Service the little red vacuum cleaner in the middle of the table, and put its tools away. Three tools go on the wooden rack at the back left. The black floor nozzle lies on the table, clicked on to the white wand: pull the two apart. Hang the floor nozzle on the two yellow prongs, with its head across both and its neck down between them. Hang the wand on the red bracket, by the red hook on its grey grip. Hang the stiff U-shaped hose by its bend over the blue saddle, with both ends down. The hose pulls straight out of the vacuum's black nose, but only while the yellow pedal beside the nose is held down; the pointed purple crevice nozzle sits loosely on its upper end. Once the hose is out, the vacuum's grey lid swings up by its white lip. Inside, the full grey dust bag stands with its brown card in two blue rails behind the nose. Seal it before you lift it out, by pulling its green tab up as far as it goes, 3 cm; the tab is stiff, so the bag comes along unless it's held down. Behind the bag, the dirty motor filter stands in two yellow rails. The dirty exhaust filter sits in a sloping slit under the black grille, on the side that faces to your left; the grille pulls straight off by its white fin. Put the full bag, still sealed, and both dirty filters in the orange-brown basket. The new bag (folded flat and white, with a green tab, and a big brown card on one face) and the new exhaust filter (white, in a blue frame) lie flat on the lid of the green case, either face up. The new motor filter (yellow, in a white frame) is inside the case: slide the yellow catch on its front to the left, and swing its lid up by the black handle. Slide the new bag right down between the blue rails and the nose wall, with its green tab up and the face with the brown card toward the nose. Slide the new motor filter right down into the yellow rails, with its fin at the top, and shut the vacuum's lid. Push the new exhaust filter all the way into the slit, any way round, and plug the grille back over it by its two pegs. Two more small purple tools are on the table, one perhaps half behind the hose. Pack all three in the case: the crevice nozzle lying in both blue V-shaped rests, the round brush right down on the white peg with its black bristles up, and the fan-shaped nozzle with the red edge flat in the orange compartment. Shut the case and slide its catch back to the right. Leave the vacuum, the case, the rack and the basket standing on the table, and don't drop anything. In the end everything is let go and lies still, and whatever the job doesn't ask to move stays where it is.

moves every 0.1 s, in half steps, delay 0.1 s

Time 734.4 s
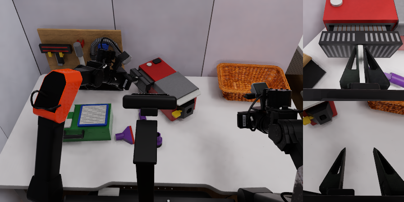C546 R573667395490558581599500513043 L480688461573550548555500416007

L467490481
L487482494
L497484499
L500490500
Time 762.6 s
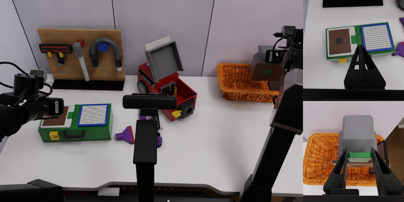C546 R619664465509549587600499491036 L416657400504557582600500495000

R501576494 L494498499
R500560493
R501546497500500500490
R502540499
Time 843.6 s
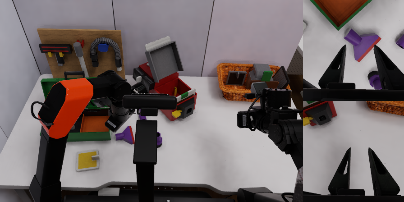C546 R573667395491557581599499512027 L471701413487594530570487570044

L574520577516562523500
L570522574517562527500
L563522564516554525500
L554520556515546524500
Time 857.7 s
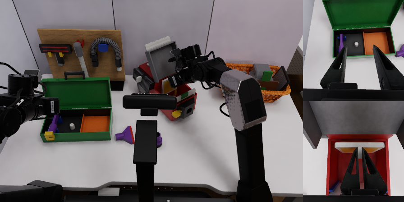C546 R518684458457565562583501556006 L416657400504557582600500495040

hold
R495500508
R490502514
R489510512
R489524509499500498495
R496526505
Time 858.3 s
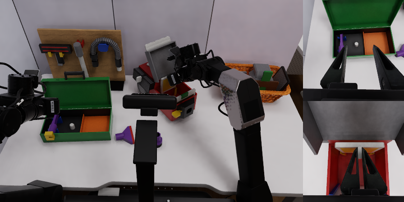C546 R516684460456564564583500556006 L416657400504557582600500495040

R500524500
R503530501
R506536501500502500495
R506542501
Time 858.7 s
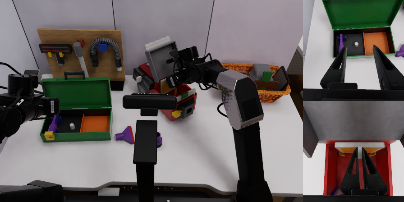C546 R516689460457564564583500556006 L416657400504557582600500495040

R503544501499500498495
R498536501
R494530499
R497518499
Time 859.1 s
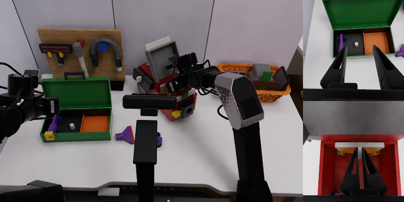C546 R516694460457564564583500556006 L416657400504557582600500495040

R501512502
R501506502
R501506502
R501506502
R501506502
R501504502
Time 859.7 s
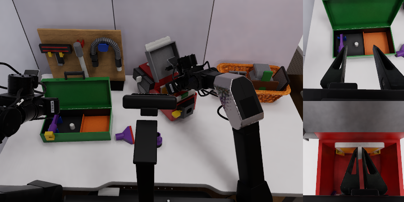C546 R516695460457564564583500556006 L416657400504557582600500495040

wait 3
R500504500
R503506501
R502508499500500500514
R499506498500498500507
R498504497500498500516
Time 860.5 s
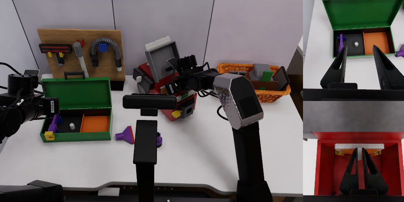C546 R516697461457564564583499556016 L416657400504557582600500495040

R500502496499500498510
R501500494497500499506
R502498496
R502498496
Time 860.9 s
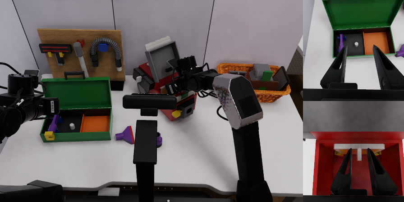C546 R516698460457564563583499556023 L416657400504557582600500495040

R500498496
R501498497
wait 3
R511474484 L526504526500508493500
R523448469503500501500 L552508553502514485500
R534424460507502503500 L578510581502522477500
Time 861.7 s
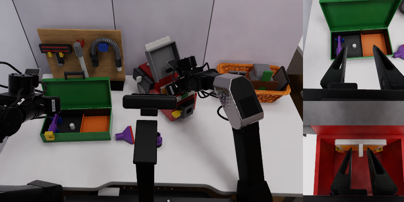C546 R517695457457566562582500557023 L420656404510555583599495491040

R543414455507504503500 L593510593504528472500
R568416451504510502500 L597508600505530471500
R585416447507514503500 L596512601505528471500
R597418440507518503500 L596514601504528472500
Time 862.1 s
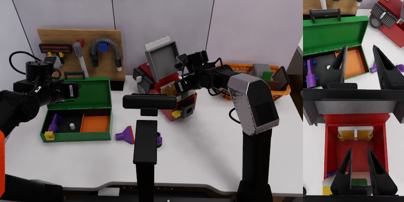C546 R528683449460565565585500552023 L438655422538543582592475470040

R598422430507520503500 L597516600504528472500
R597426421509520504500 L599514603505528471496
R595432415509522504500 L600512605505530471500
R592442405509522504500 L599516603504530472500
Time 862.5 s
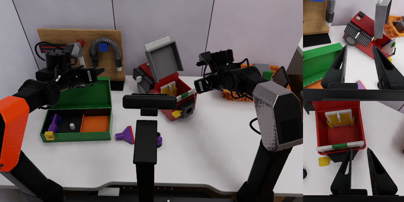C546 R546672435468563571591500541023 L457653440562527574577460450037

R589448400511522503500 L600516605504528472500
R583460392510522501500 L603520605504528472500
R577464386510522501500 L603524605505530471500
R570478381510524501500 L588522589504526476500
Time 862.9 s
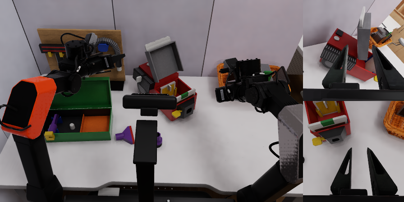C546 R562667417478561576596499528023 L475651458580506560554449433037

R566486379511524503500 L574520577503520479500
R549496394508520502500 L544514544502510487500
R538502410508518502500 L521514518
R519502448507510500500 L508506502
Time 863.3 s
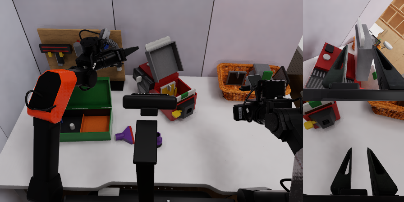C546 R572667398489558580599500514023 L484654468585498553544446429037

R509500476 L506498499
R501498494 L504498500
L503498498
hold
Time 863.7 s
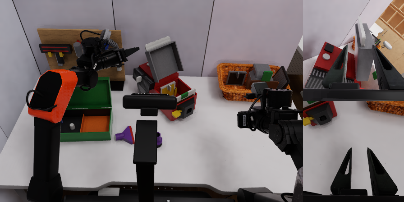C546 R573667395490557581599499512023 L484653468585498553544446428037

hold
hold
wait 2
L520496506501502502500
L539494513504502502500
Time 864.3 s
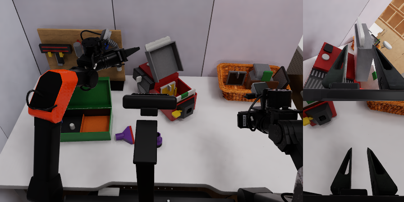C546 R573667395491557581599499512023 L485652468585497552543446428037

L548496517
L546510521
L541512524
L536512524
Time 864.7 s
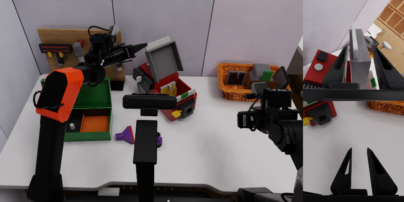C546 R573667395491557581599499512023 L494650471586496552542448426037

L535496492517500513475
L535482462536498524475
L542472434545500531486
L550464417551504532500
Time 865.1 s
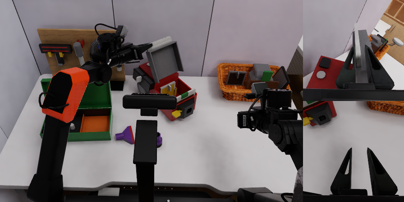C546 R573667395491557581599499512023 L500650468584499554552471419013

L552476413552506534500
L550486414554504534500
L550500417552504534500
L551510419552504534500
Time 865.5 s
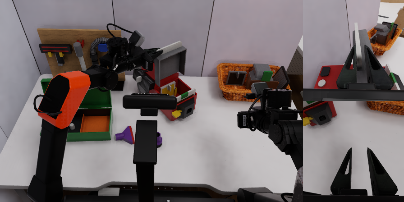C546 R573667395491557581599499512023 L509649454585501553552517417013

L547522424552502534500
L545532425552504534500
L545552432551504537500
L543568440549502538500
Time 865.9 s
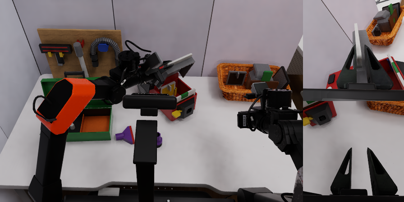C546 R573667395491557581599499512023 L518655441585502553542560431013

L538578448548502539500
L533582451548502539500
L528590461548502539500
L524596466548502539500
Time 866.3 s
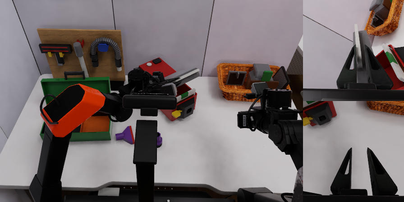C546 R573667395491557581599499512023 L524667432584503554523589460012

L517592478543500535500
L512588485536500532500
L506572494527500525500
L503558498522500520500
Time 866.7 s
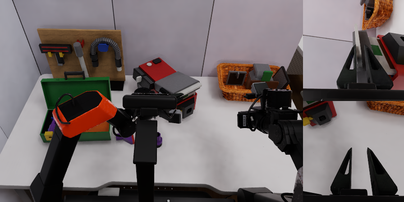C546 R573667395491557581599499512023 L526680429583504555503599488012

L501546502521500518500
L499544503521500515500
L499532503511500510500
L499522503501498506500
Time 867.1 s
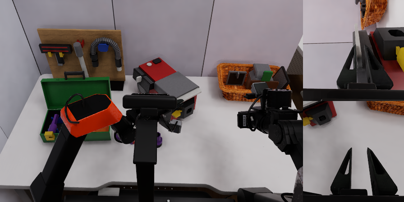C546 R573667395491557581599499512023 L526686429583503556495600501012

L498510504
L498504501
hold
L498504501
hold
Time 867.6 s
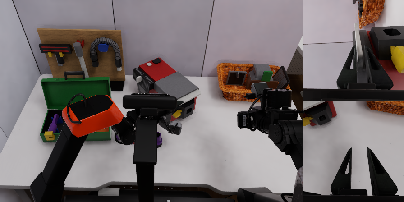C546 R573667395491557581599499512023 L526687429583504556494600501012

hold
L500490500498500497518
L500474500497500492518
L478478483497500495511
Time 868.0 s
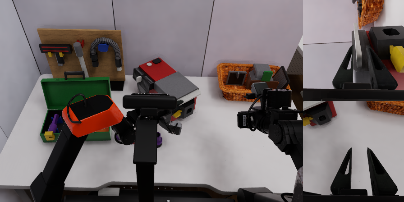C546 R573667395491557581599499512023 L526687429583505556495600499028

L457486468
L434492458488496500500
L423492459475490501500
L421490467461480505506
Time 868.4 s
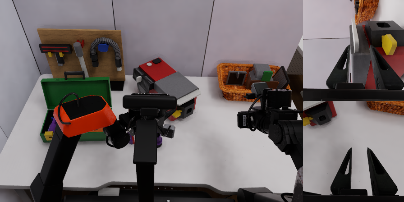C546 R573667395491557581599499512023 L515689423580512558493599489030

L424490476450474507506
L427492482447472509507
L427490489451470509500
L429492488451472509506
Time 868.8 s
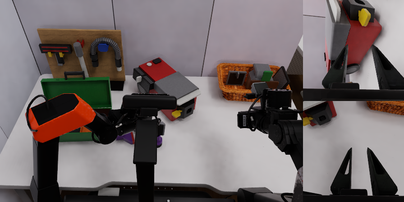C546 R573667395491557581599499512023 L499693418563547562490584446040

L432498486450474510500
L429502488446470512506
L427504489445468513505
L426514487442470513500
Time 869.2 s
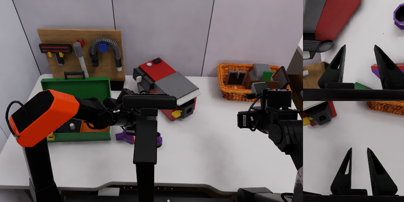C546 R573667395491557581599499512023 L486696415546572551496559420046

L426522487438468515500
L424524488438466517500
L425526490438466517500
L434526489444470516500
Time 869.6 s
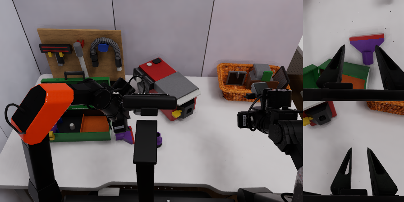C546 R573667395491557581599499512023 L471700410530593523511520403047

L442524489453474515500
L467516497472486508500
L489508505490494504500
L500502504
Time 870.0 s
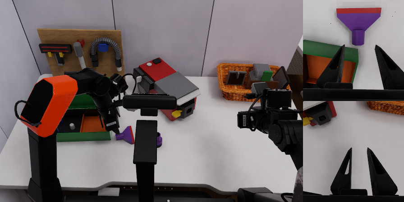C546 R573667395491557581599499512023 L464703409522597505521501402047

hold
hold
L509524499
L516546499
L517558497
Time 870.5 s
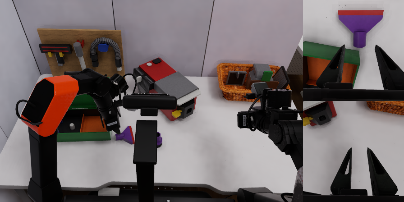C546 R573667395491557581599499512023 L465706409522597506521501402047

L517558497
L513548499
L509540499
L506522501498498501484
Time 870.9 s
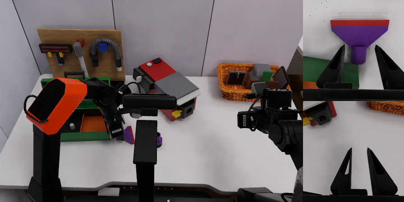C546 R573667395491557581599499512023 L468715409522597505521501402047

L502508503500498500484
L502500503500498500474
L502500503501500497482
L501500502501500497489
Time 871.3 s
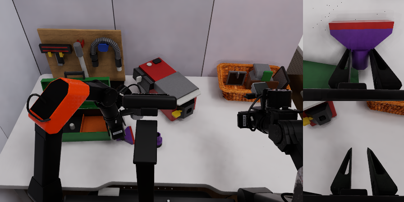C546 R573667395491557581599499512023 L468717409522597505522500402026

L501500502500500500489
L501500502500500500489
L503472501502500499490
L503444498503500498490
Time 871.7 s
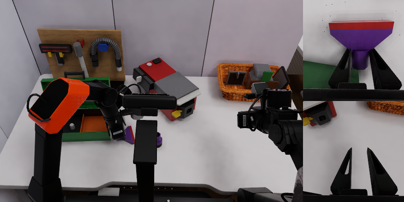C546 R573667395491557581599499512023 L467715409521598504522499402026

L504436502
L502436503503500498490
L502462503
L502484503
